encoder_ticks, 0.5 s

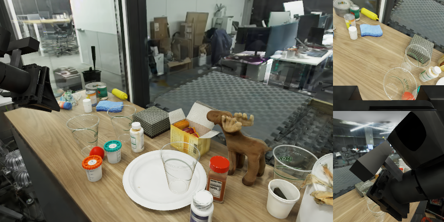R joints 34 112 96 -22 15 -4, 464 258 169, 77 21 -60, 40 -89 22, 29. Camera 301 -334 426, 65 62 -45, 69 -72 0
2438,3322,3140,1794,2224,2005,29

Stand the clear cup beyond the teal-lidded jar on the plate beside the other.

2436,3344,3133,1800,2231,2006,30
